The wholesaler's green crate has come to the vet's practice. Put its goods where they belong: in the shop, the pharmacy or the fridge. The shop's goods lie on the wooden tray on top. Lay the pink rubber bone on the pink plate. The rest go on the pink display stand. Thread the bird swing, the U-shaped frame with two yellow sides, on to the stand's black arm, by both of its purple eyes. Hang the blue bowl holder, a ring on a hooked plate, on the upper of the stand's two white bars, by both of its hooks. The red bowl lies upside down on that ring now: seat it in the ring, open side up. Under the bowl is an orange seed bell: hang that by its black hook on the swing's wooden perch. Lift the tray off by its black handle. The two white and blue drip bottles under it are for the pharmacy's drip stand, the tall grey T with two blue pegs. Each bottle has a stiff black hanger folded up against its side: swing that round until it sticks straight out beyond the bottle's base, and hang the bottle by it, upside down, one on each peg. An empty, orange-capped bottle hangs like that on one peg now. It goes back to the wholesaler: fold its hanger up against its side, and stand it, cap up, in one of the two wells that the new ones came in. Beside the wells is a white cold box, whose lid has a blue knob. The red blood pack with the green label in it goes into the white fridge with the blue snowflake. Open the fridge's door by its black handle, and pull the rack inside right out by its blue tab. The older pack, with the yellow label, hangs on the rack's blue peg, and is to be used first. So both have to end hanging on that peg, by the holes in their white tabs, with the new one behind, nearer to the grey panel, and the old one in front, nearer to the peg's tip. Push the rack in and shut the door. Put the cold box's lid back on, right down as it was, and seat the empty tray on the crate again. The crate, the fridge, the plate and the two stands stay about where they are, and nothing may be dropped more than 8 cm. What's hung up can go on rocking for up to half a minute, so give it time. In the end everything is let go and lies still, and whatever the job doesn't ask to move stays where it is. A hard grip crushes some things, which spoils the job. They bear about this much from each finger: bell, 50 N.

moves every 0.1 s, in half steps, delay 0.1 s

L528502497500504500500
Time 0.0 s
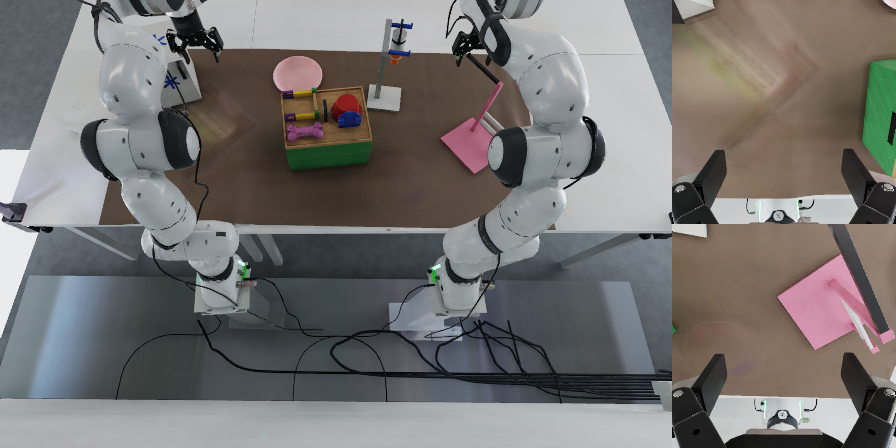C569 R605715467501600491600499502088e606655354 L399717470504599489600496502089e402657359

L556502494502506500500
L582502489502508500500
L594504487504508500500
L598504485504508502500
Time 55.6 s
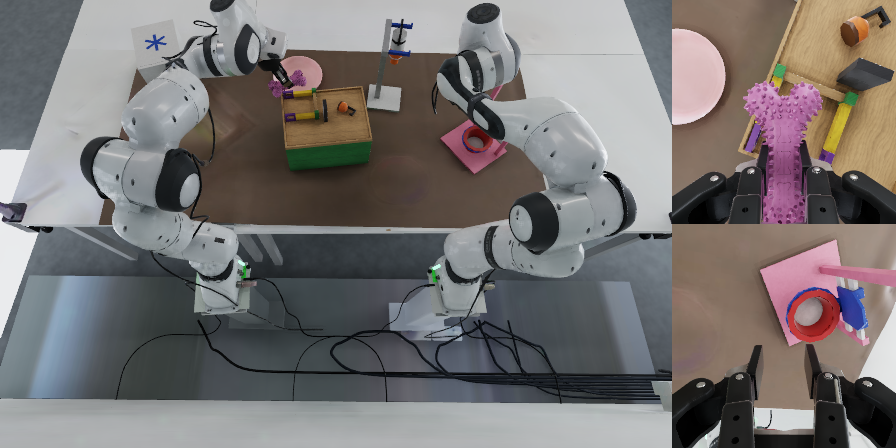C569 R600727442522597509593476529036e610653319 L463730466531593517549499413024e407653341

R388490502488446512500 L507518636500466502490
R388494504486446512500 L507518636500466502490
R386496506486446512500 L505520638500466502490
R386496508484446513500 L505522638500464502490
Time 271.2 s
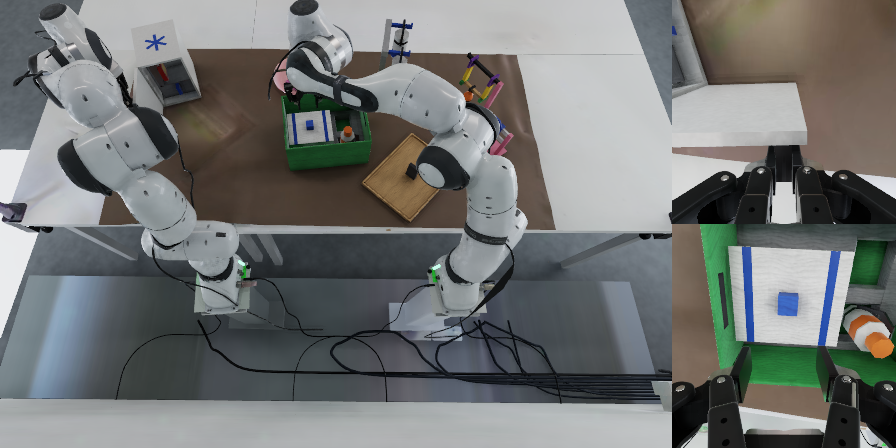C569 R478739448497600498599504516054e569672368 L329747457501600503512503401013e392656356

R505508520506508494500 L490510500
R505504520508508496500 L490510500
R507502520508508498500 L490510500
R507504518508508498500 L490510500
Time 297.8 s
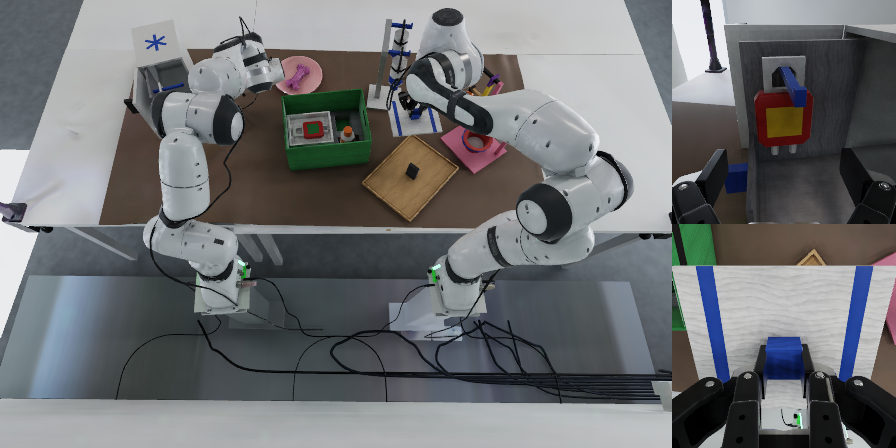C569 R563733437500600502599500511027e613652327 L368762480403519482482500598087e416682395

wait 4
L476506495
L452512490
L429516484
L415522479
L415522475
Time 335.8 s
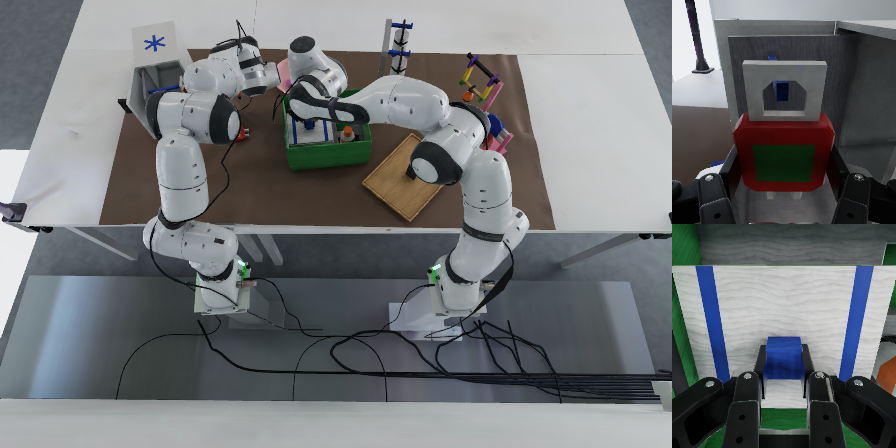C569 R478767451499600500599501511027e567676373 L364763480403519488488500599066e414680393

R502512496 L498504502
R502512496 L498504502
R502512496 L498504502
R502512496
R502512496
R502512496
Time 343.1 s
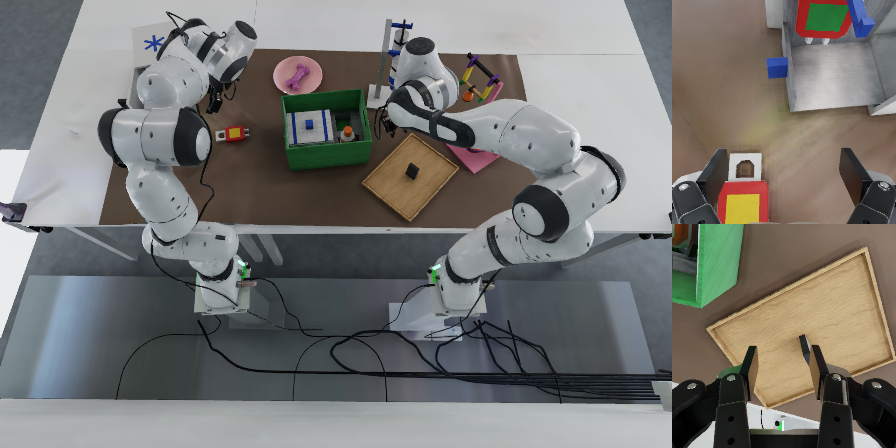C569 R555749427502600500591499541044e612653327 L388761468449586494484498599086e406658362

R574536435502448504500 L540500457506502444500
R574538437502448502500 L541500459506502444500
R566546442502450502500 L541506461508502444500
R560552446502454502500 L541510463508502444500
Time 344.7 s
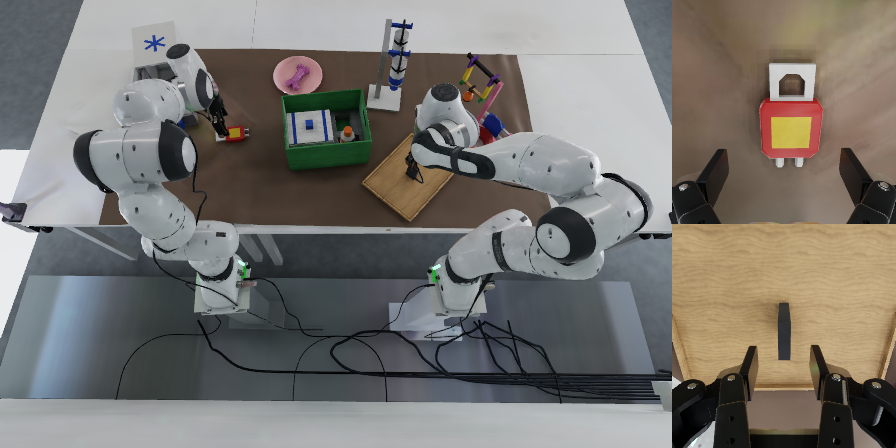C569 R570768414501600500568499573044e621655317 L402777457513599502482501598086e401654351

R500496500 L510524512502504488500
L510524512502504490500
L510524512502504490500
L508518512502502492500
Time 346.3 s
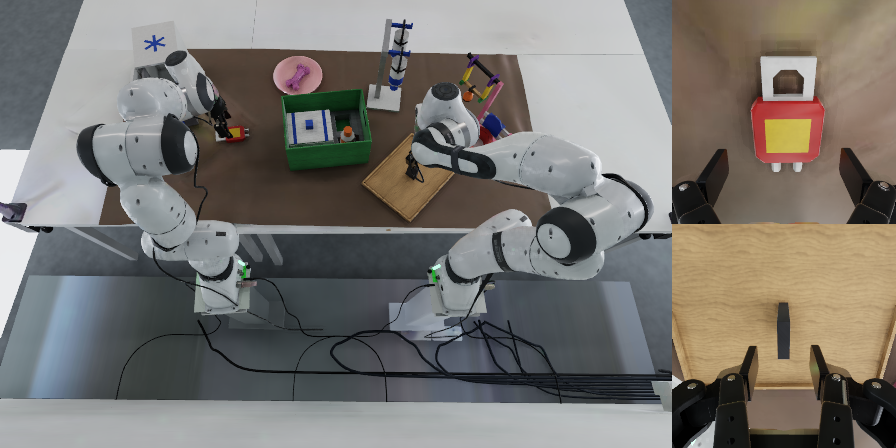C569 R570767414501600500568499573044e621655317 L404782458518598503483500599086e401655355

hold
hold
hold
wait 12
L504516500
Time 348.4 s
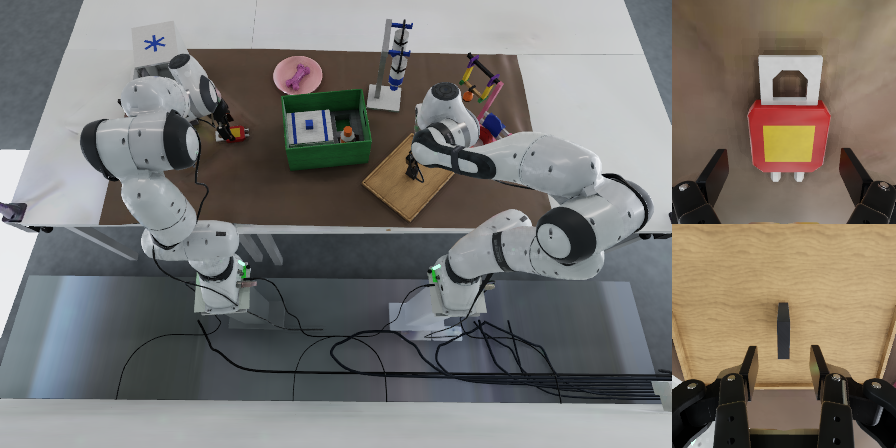C569 R570767414501600500568499573044e621655317 L405789459519598501482503598086e401657360

L506536502
L504520502506500502500
L502508502506500502500
L502502502506500502500
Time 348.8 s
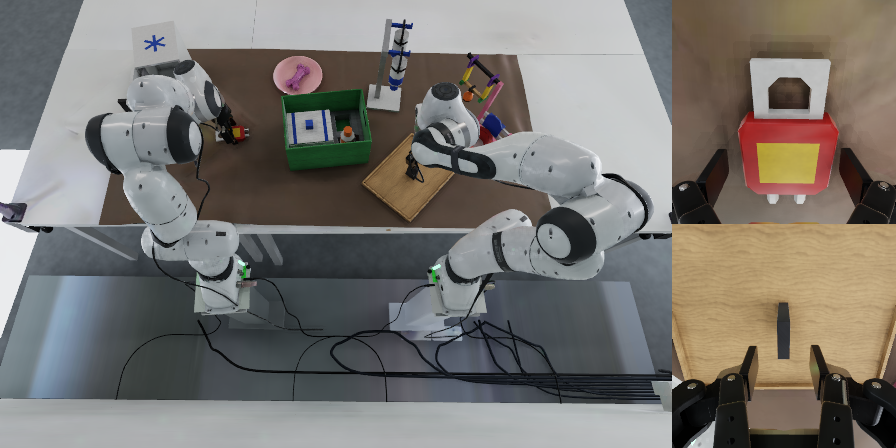C569 R570767414501600500568499573044e621655317 L406793459519598500482503598086e402658364

L502502500506500502500
L502502500506500502500
L502504498504500502460
L502504494504502502460
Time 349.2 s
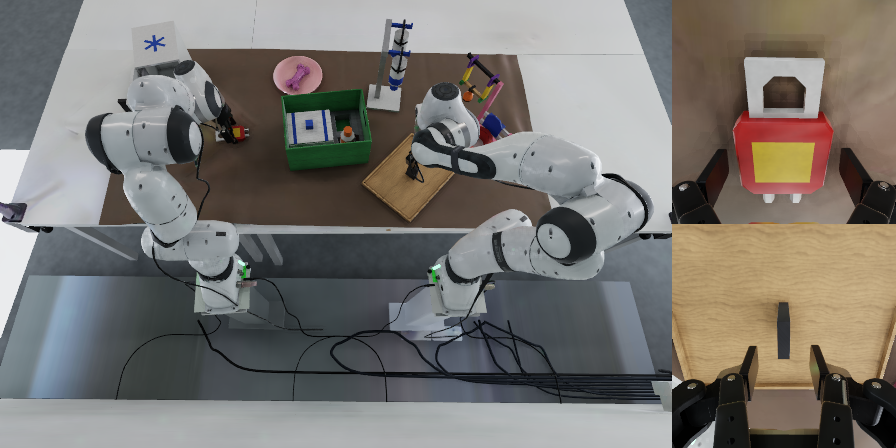C569 R570767414501600500568499573044e621655317 L406793460519598502482502598085e402658364

L502500494502500500460
L500498496502500500460
L500498494500500500460
L500498494500500500460
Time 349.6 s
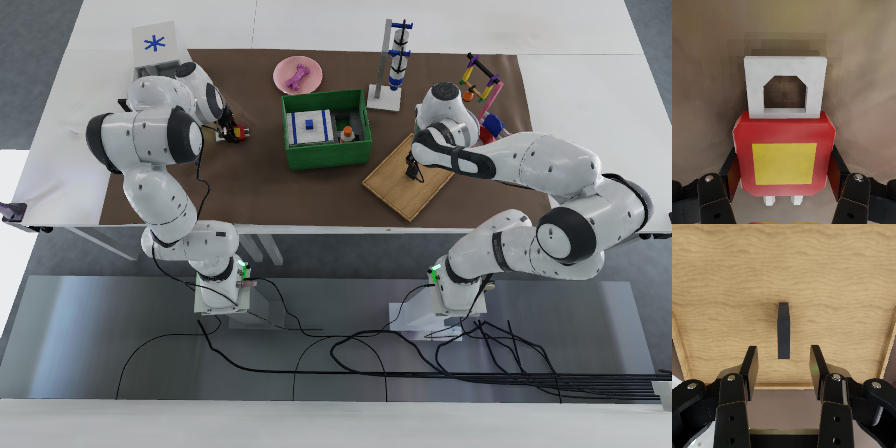C569 R570768414501600500568499573044e621655317 L406794460519598503482500598066e402658364

L500498494500500500460
L500498494
L500498494
L500498496
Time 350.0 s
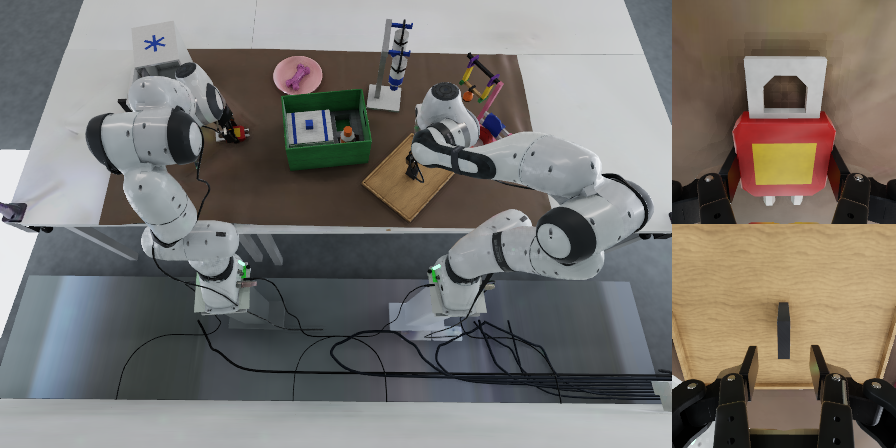C569 R570768414501600500568499573044e621655317 L406794459518598503482500598066e402658363

L498498496
L496454498
L496412500498500502490
L480380505497502518490
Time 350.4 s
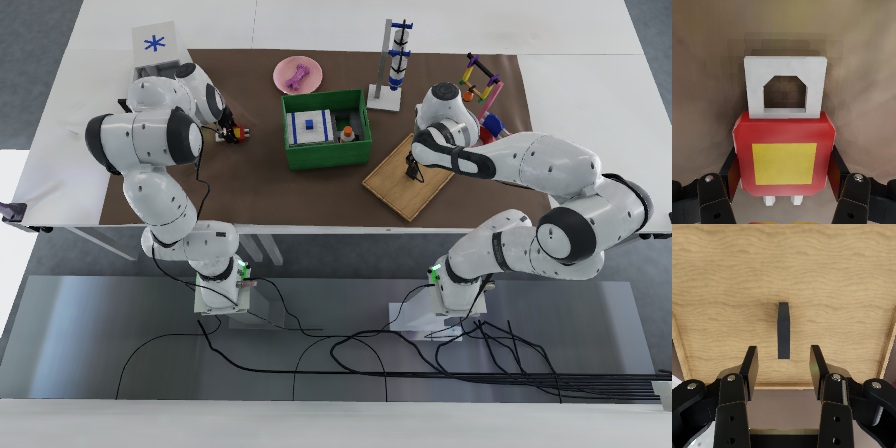C569 R570768414501600500568499573044e621655317 L406792459519598503482500598066e402657360

L464362511495502532490
L451370518494500546490
L445388522494498550490
L441412530492496554490
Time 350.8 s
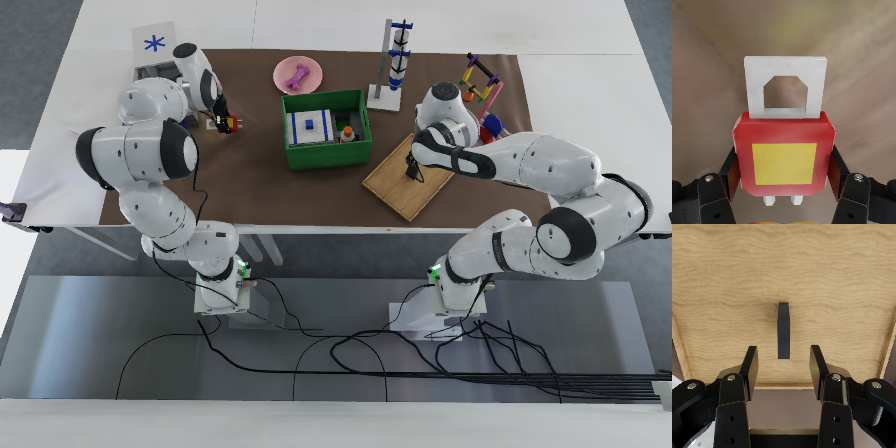C569 R570768414501600500568499573044e621655317 L402775459505600502485499599066e402655352

L441428536492496556490
L446444544492496558490
L448452552492496560490
L452468562492496560490
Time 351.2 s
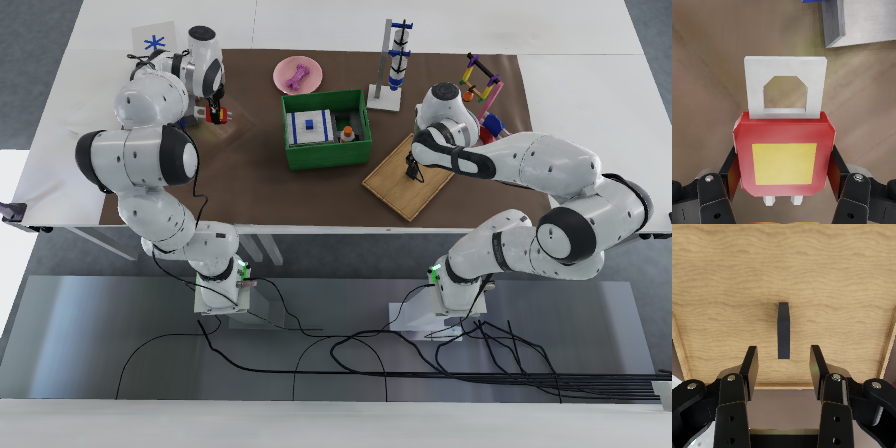C569 R570768414501600500568499573044e621655317 L395764460479598499487498599066e403654350

L454480570492496560490
L457488576492496562490
L459492580492496562490
L459492582492494562490
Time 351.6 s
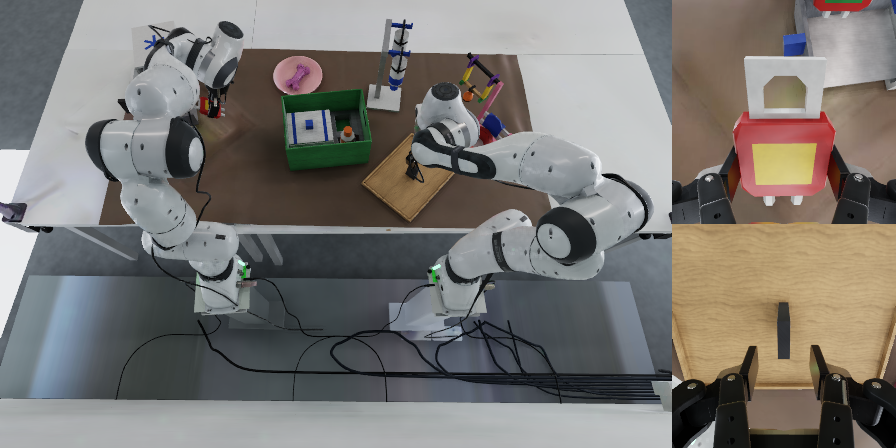C569 R570768414501600500568499573044e621655317 L389761465450586495489500599066e406657359

L461490583494494562490
L459488584496496562490
L461488583498496564490
L461486581498496564490
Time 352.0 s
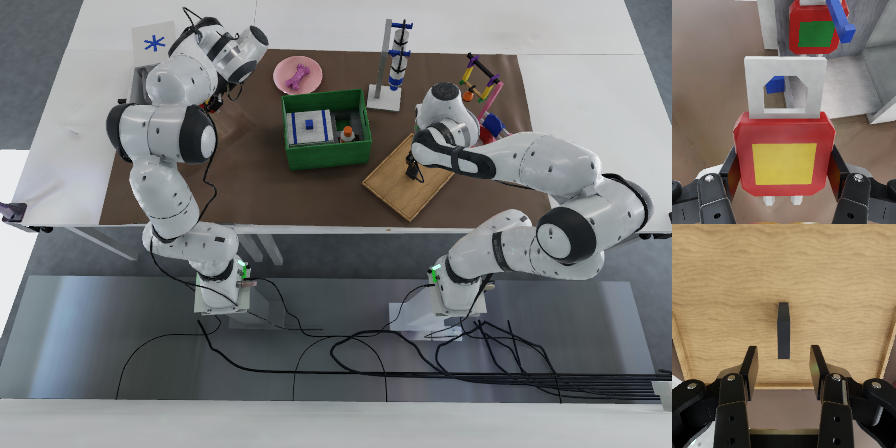C569 R570768414501600500568499573044e621655317 L385760470431571491490502599066e409662370

L463486581498496564490
L459492578500498564490
L457496572500498562490
L464498557504498548490
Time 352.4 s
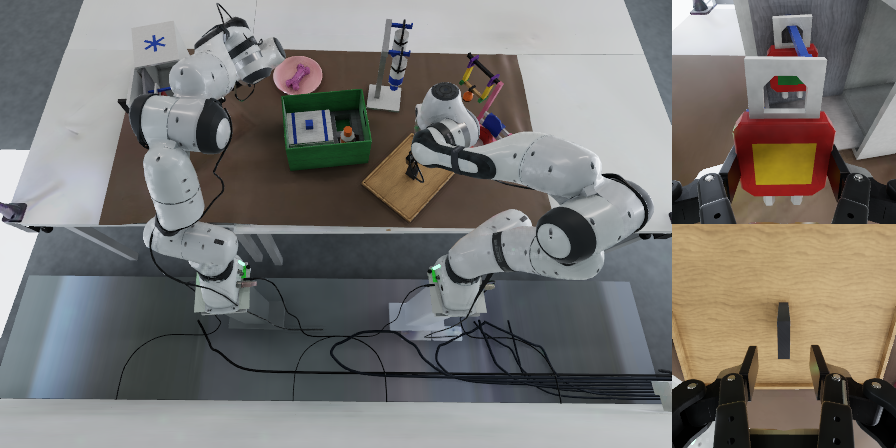C569 R570768414501600500568499573044e621655317 L381759477413549489490504599066e414669381

L468502545505496538490
L467500537507498532490
L467496531507498528490
L471496527507498526490
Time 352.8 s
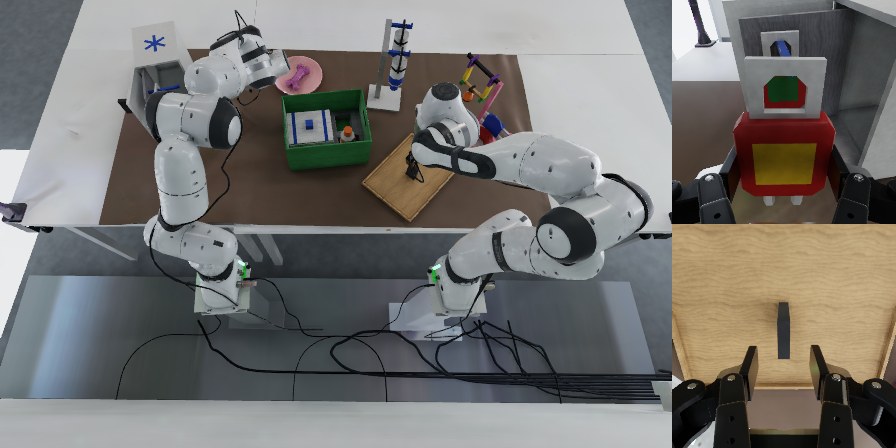C569 R570768414501600500568499573044e621655317 L377762479407535488489505599066e417676388

L473496527507498526490
L475498527509500526490
L477502529509500526490
L481502529509500524490
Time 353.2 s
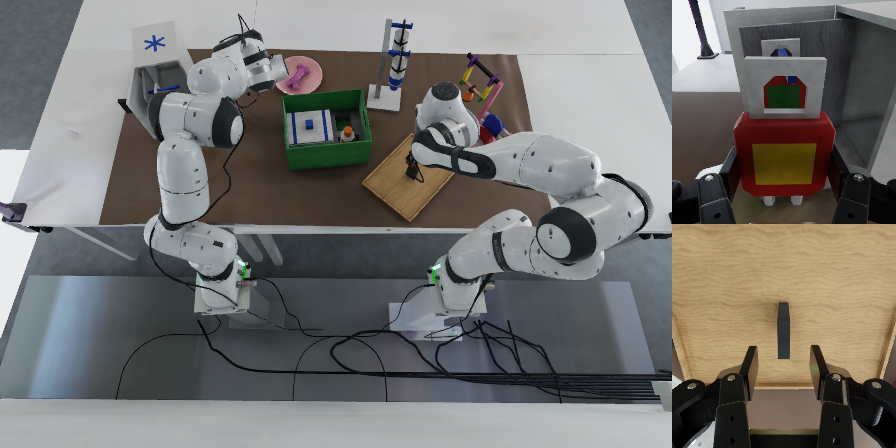C569 R570768414501600500568499573044e621655317 L374762479405528487488505599066e418677390

L485498529509500520490
L489494528509500518490
L493492530509502516490
L493490530508502514490
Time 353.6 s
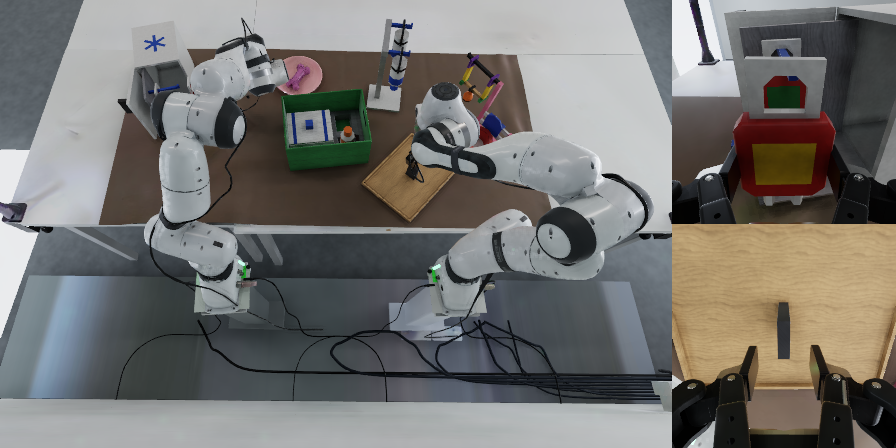C569 R570767414501600500568499573044e621655317 L373763479404525487488505599066e418679391

L493490530508500514490
L495496526506500510490
L497500520504500506490
L498502512
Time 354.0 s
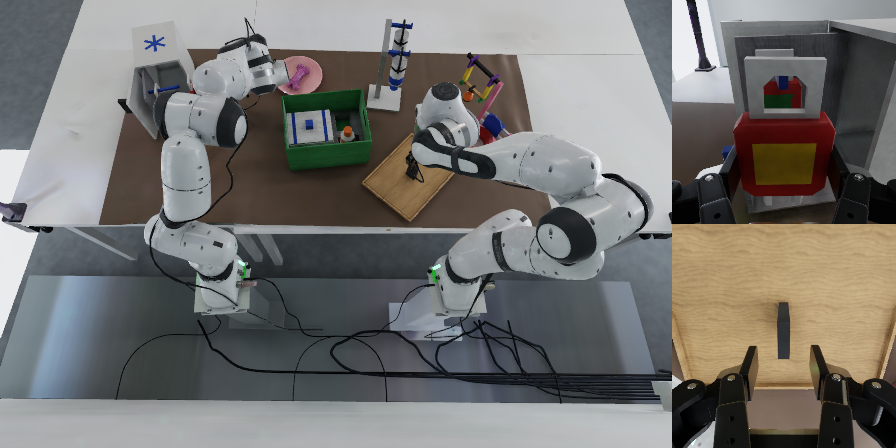C569 R570767414501600500568499573044e621655317 L372762481403520489489501599066e419681392

L498500504
hold
L498496496
L498496496
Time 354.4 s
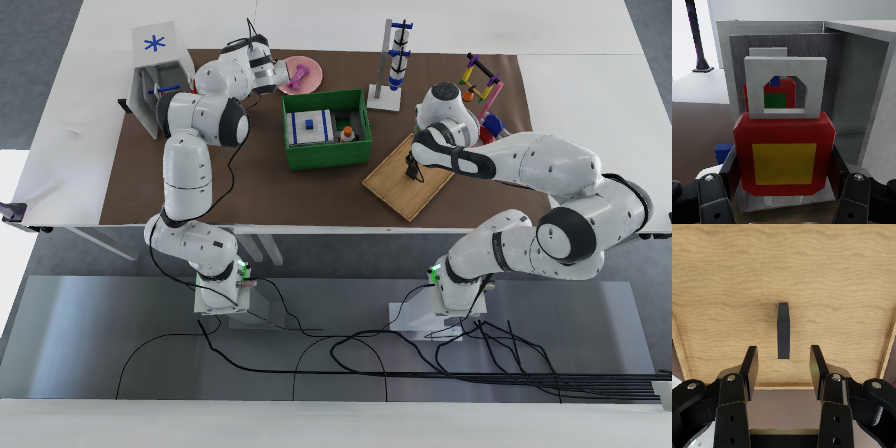C569 R570767414501600500568499573044e621655317 L372763483402519489488500599066e419682394

L498498496
L498498496
L498498496
L498498496
L498498496
L500498496
L500498496
L502500496
L502502496
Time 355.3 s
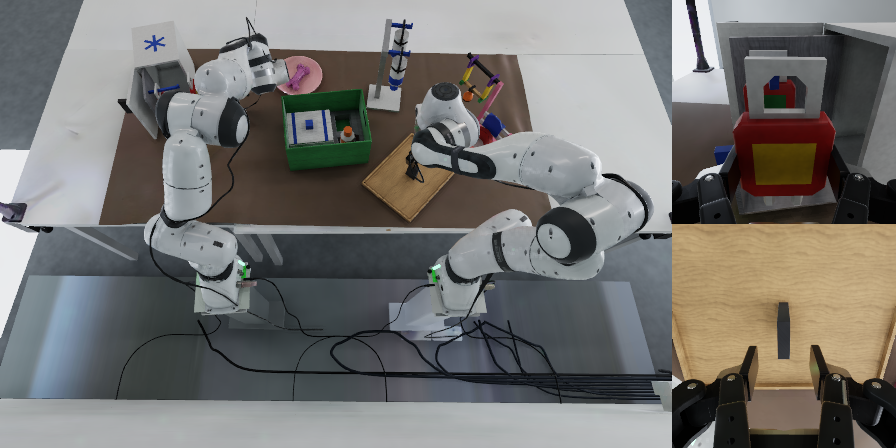C569 R570768414501600500568499573044e621655317 L372762483403519488488500599066e419682394

L502504494
L502504496
L502504498
hold
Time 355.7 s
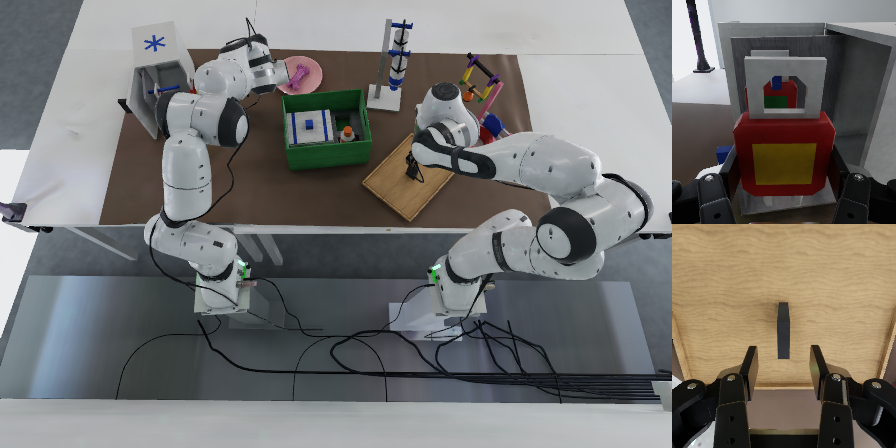C569 R570768414501600500568499573044e621655317 L372762482403519488488500599066e419682394

hold
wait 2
L488504500
L478506497
L472506495
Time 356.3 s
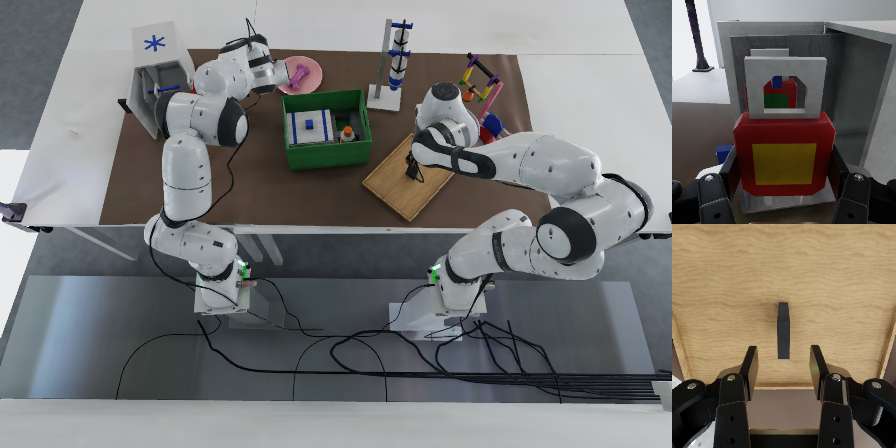C569 R570768414501600500568499573044e621655317 L371762482403520489489501599066e419682393

L472504497
L476500497
L478498499
L480496499
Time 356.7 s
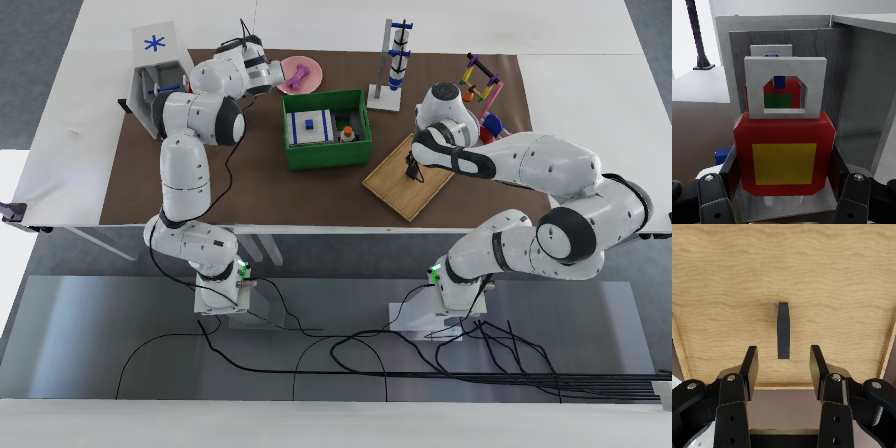C569 R570768414501600500568499573044e621655317 L368764481403521488488501599066e417681393

L478494499
L480494501
L486494502
L490494504
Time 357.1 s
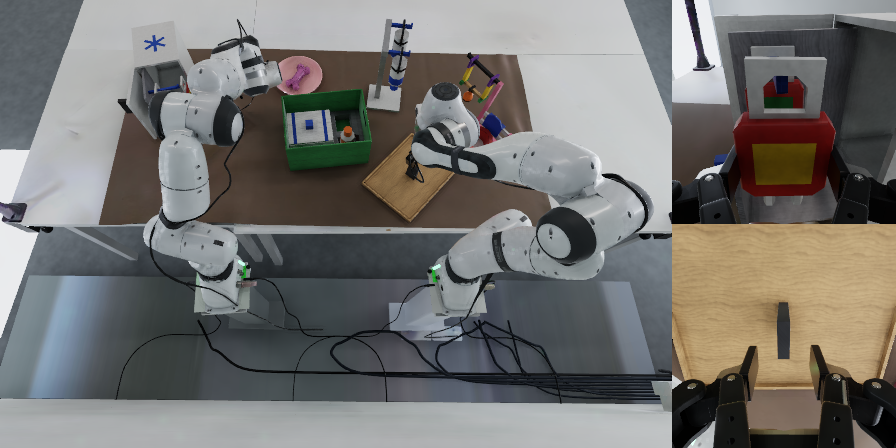C569 R570768414501600500568499573044e621655317 L365764480403521488488502599066e416680393

L494494504
L494496506
L496496504
L498498502
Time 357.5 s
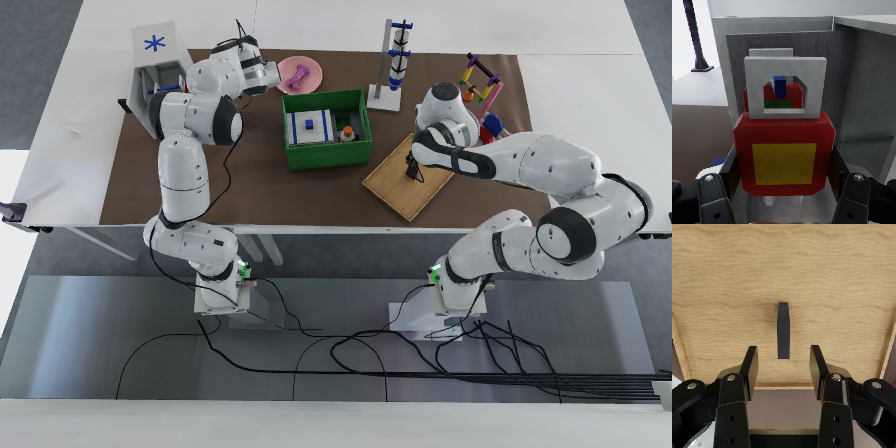C569 R570768414501600500568499573044e621655317 L365763481403521488488502599066e416680393

hold
hold
L504500500
hold
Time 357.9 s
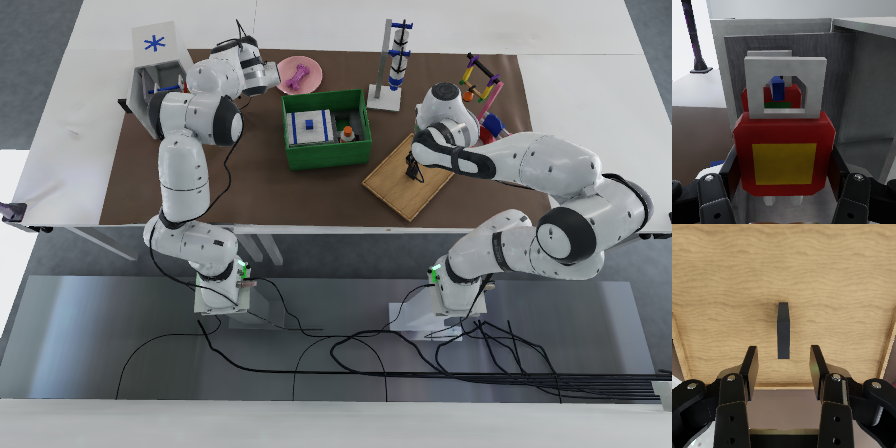C569 R570768414501600500568499573044e621655317 L364763481403520489489501599066e416680393

hold
hold
hold
hold
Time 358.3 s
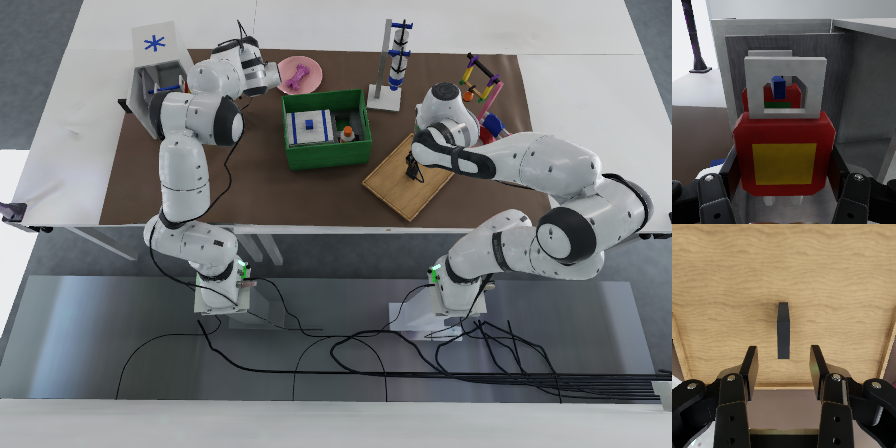C569 R570768414501600500568499573044e621655317 L365763481403520489489501599066e416680392

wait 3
L494500500502500500490
L488500498
L482500497
L480500495
L482500495
L482498495
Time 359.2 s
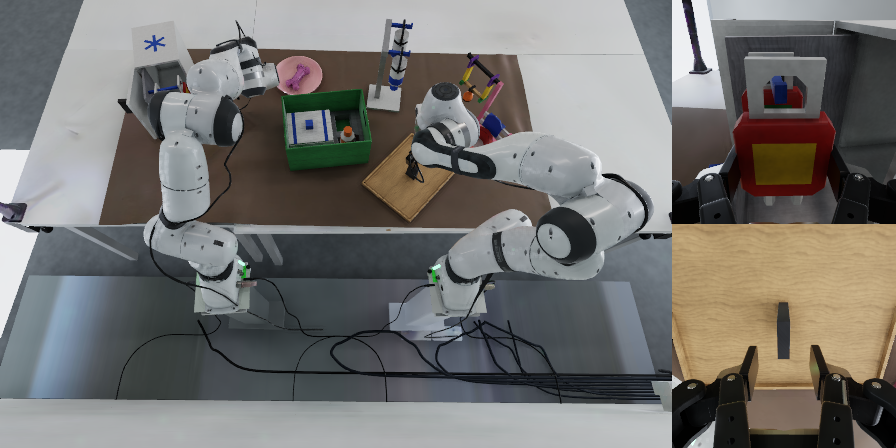C569 R570768414501600500568499573044e621655317 L362763480402519489488500599066e416680392

L482498495
L484498497
L488498496
L492500498
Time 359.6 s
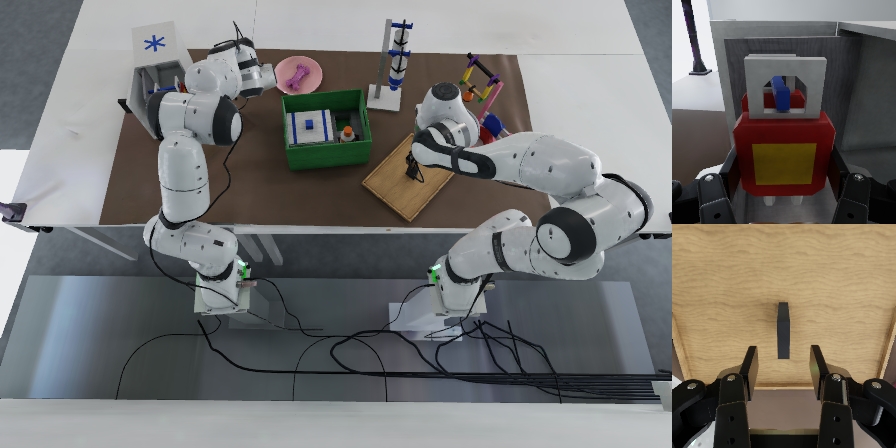C569 R570768414501600500568499573044e621655317 L360763480402519489488500599066e416679392

L496500498
hold
hold
hold
hold
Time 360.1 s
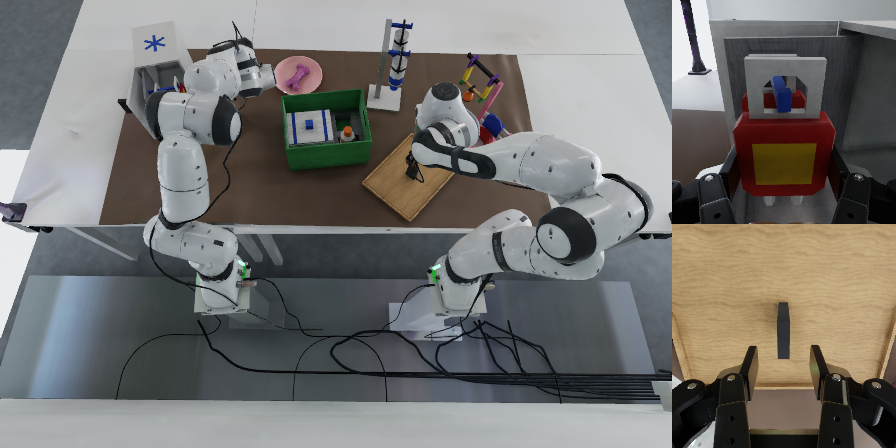C569 R570768414501600500568499573044e621655317 L360763480402519489489500599066e415679392

hold
hold
hold
hold
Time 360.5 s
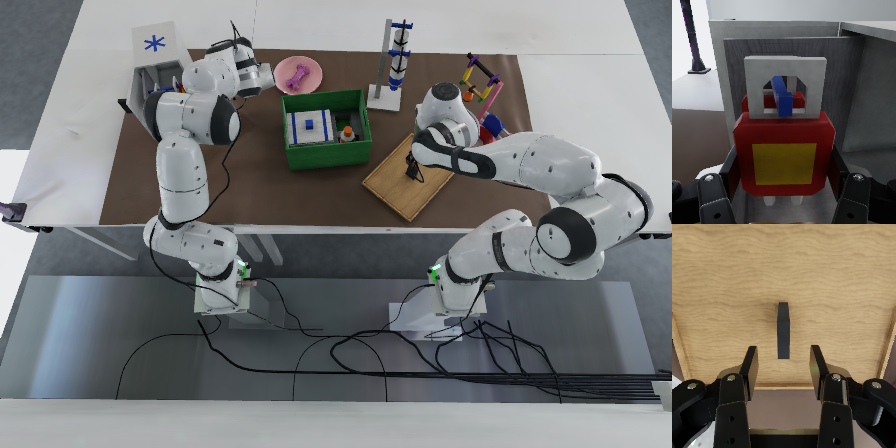C569 R570768414501600500568499573044e621655317 L360763479403520489489500599066e415678391

hold
hold
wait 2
R500518500 L480500497
R500538500 L460502491
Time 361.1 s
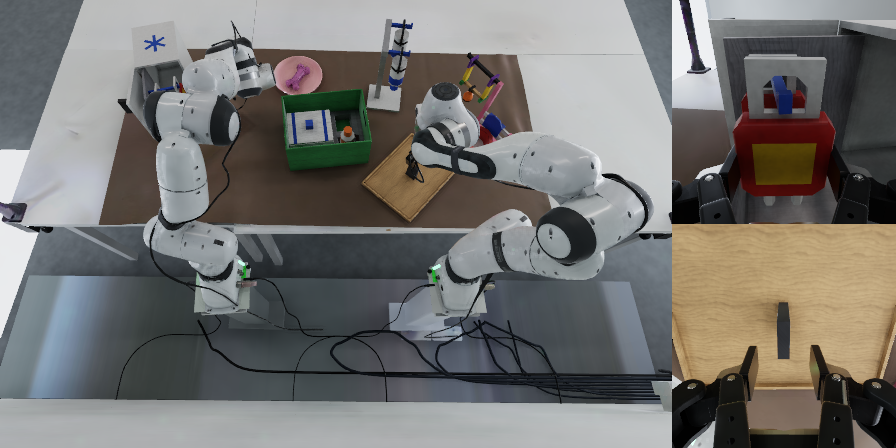C569 R570768414501600500568499573044e621655317 L359763479403520489489500599066e414678391

R500556500 L456508490
R500570502 L458512489
R500566504 L474508493
R500560508 L488504496
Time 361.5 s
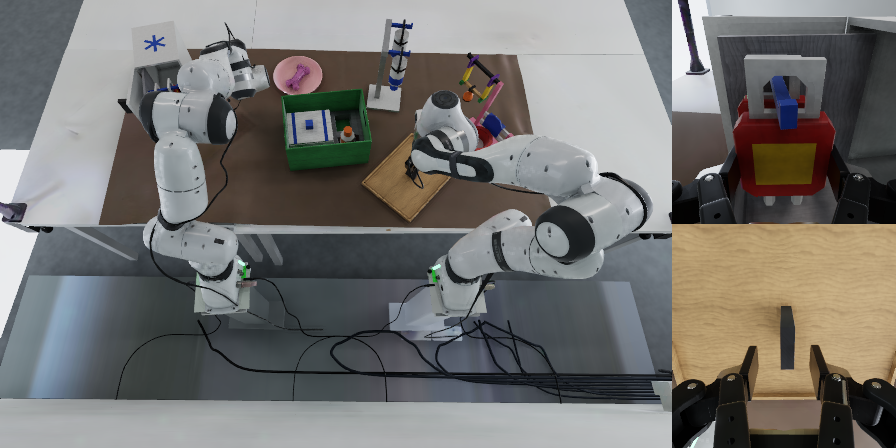C569 R570774413499600502568499573044e620654318 L354765478403520489488500599066e412678392

R500542510
R500526512
R502516512 L502496500502500500520
R502510510 L500496500502500500520
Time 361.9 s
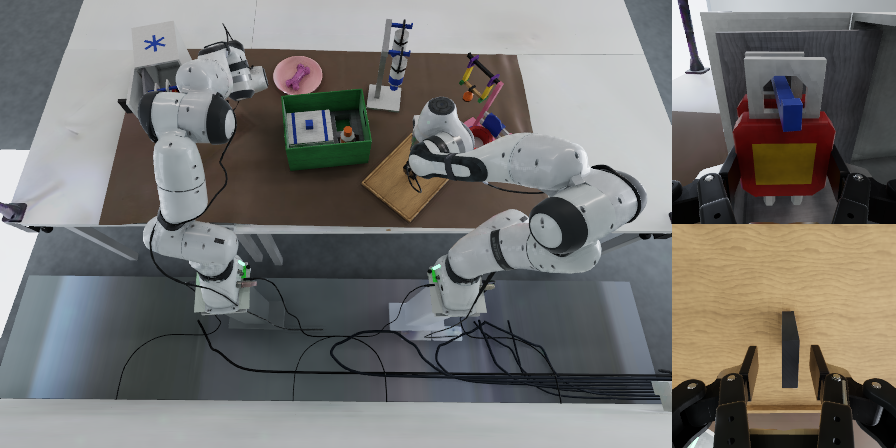C569 R570779413500600501568499573044e618654321 L353765478403520489488500599066e412678391

R502508510 L500496500500500500520
R500508510 L502496500500500502513
R500508510 L502500500
R500506510
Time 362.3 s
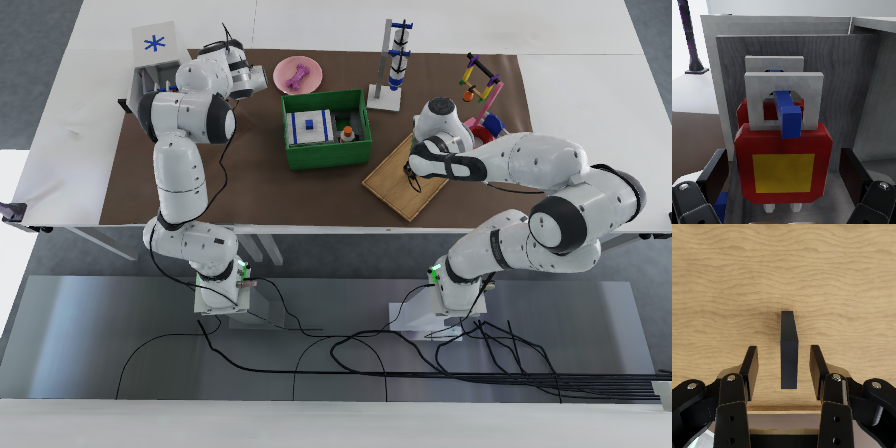C569 R570779413500600501568499573044e618653322 L353764478403520489488499599086e412678391

R498504510
R498500508
R498498504
hold
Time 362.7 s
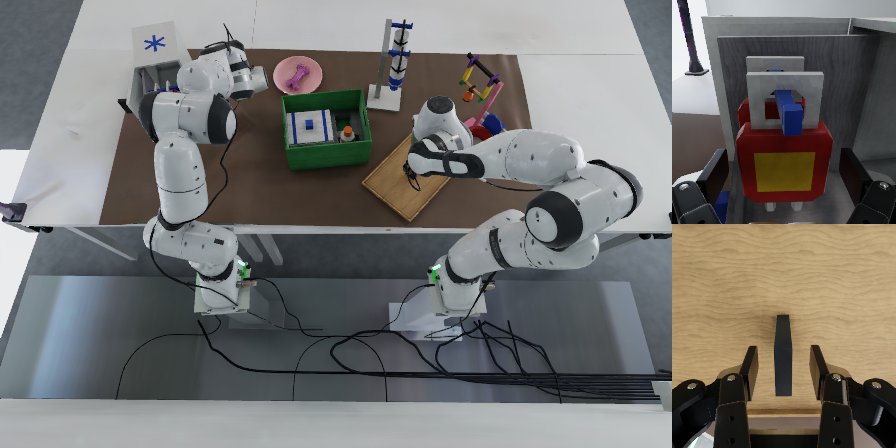C569 R570780414501600500568499573044e617653324 L353764478402519489489499599086e413677391

hold
R500498496
R500498496
R500498496502498502460 L520500503
R500498496502498502460 L538496505
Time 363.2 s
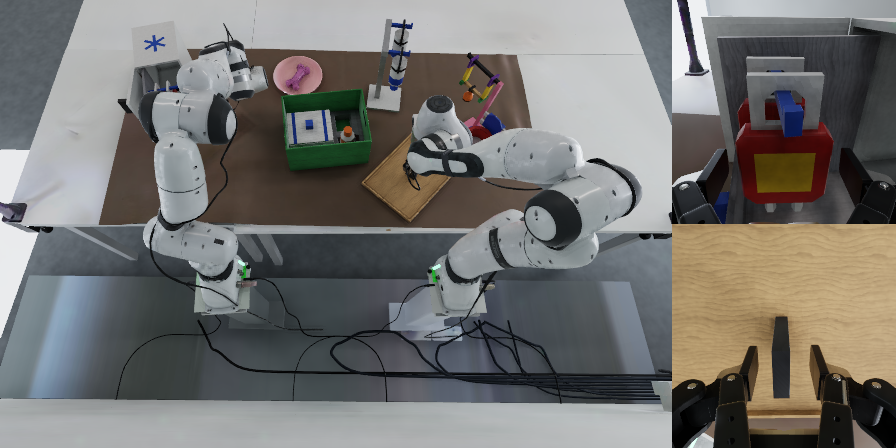C569 R570780415501600500568499573043e616653324 L353764478402519489489499599086e413677391

R500468496502498502460 L558492506500498498500
R498438496502498502472 L570486506500498496500
R500414494500500502486 L572484503500496494500
R500394496502500502486 L570482500502494490500
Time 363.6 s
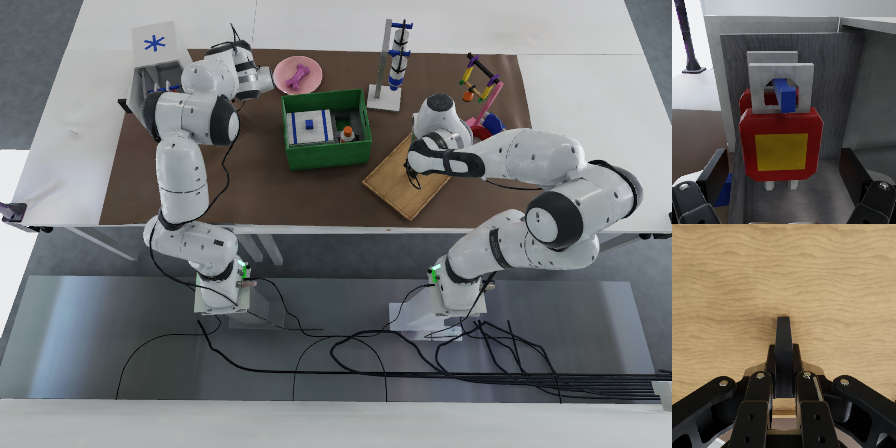C569 R570778415501600500568499573014e617653323 L360764479402520492491499600086e415677391

R498384494502500502487 L568480496502492486500
R496388492 L564480492499490484500
R496390492 L553480482501490476460
R494392492 L541484473501490468460
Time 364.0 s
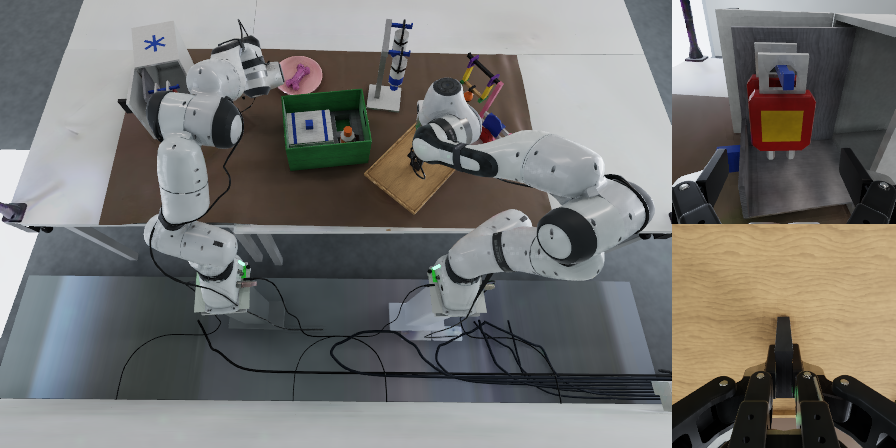C569 R571763415501600500568499573014e622655316 L370763480404526492490497599085e417677389

R494396492 L531486467501492464460
R492396490 L521490463501494458460
R490394490 L511496458502494456460
R490396490 L506498454502496456460
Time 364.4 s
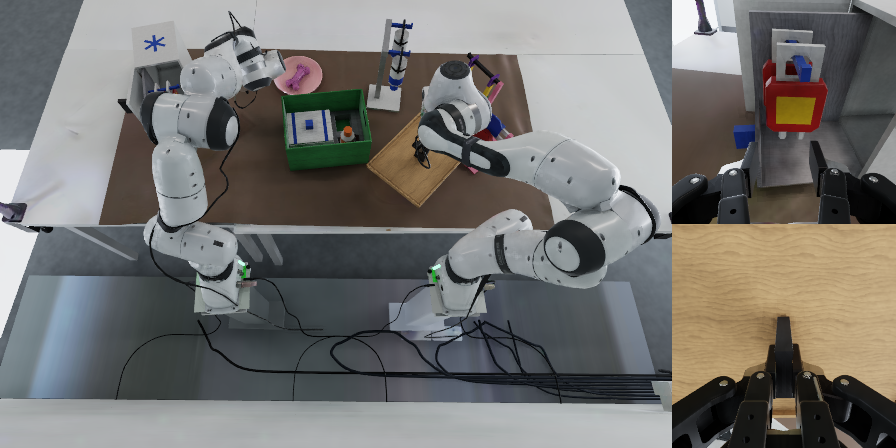C569 R571747416501600501568498573014e625657311 L375762477410543488485495599027e415672384

R478396493500502502490 L506500448502496454473
R466398495500506504490 L508500444502496452489
R462416495498506504490 L510498450503498460500
R438436498498514504490 L510498448504498456500
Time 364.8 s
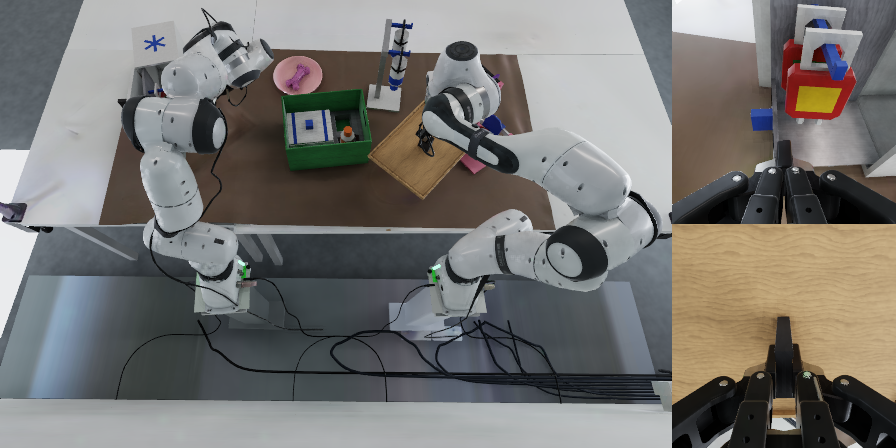C569 R571735417502600502568497573014e625657309 L375763472420559487481495598001e410666377

R418454503496520506490 L514500443506498452500
R398474512494526506490 L516500439506498446500
R389488518494528504490 L514496435508496444500
R385498524492528504490 L512494434510496442500
